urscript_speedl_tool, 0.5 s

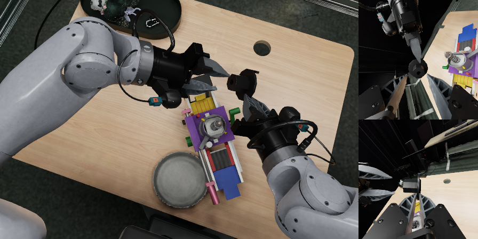R 137 689 249, -25 42 87, 89 46 3, 4. L 74 656 278, 88 48 3, -46 85 -25, 43. Camera 937, 0 96 29, 100 0 0

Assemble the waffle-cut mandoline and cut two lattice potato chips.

speedl(in_tool([-0.002, -0.005, -0.002, 0.01, -0.01, 0.00]), a=5) # right
rq_move(255) # right
speedl(in_tool([0.000, 0.000, 0.000, 0.00, 0.00, 0.00]), a=5) # left
rq_move(113) # left
